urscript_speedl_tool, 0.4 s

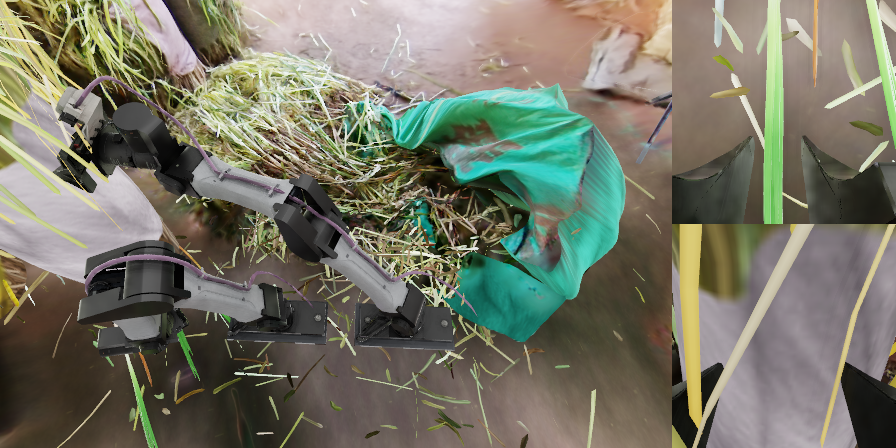R -501 515 424, -99 -12 6, 6 1 100, 87. L -428 929 222, -34 75 57, 85 -3 53, 35. Camera 959, 0 88 48, 100 0 0

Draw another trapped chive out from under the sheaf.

speedl(in_tool([0.000, 0.000, 0.000, 0.00, 0.00, 0.00]), a=5) # right
rq_move(0) # right
speedl(in_tool([-0.024, -0.004, 0.025, -0.01, 0.00, -0.01]), a=5) # left
rq_move(148) # left
